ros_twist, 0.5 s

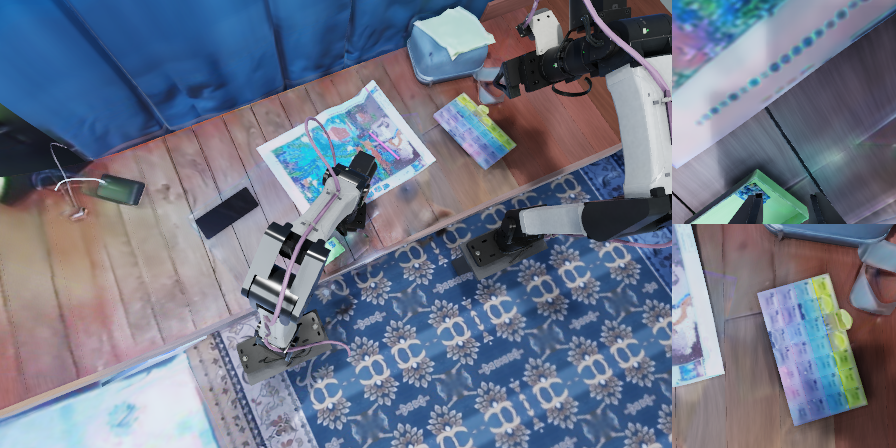R 282 -359 313, 49 -2 -87, -3 -100 1, 90. L 199 64 55, -5 5 -100, -47 -88 -2, 18. Camera -13 179 931, 24 -11 -96, -40 -92 1

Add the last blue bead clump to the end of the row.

right_twist: {linear: {x: 0.000, y: 0.000, z: 0.000}, angular: {x: 0.00, y: 0.00, z: 0.00}}
right_gripper: {position: 0.090}
left_twist: {linear: {x: -0.045, y: 0.065, z: -0.031}, angular: {x: 0.00, y: -0.02, z: 1.11}}
left_gripper: {position: 0.017}
